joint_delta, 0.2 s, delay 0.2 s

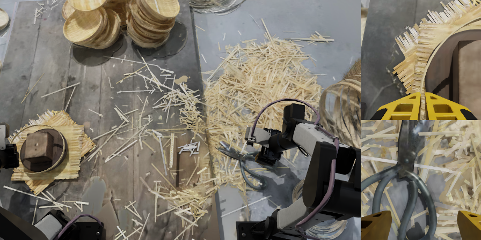R joints -11 98 48 -36 -19 -84, 282 -310 83, 13 31 -94, 96 -29 3, 61. L joints 47 69 41 -28 13 35, 234 507 196, 53 25 -81, 19 -97 -17, 2. Camera -29 -39 984, 43 1 -90, 1 -100 -1

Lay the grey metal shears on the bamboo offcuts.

R496501490501486495501 L517511528513537529498
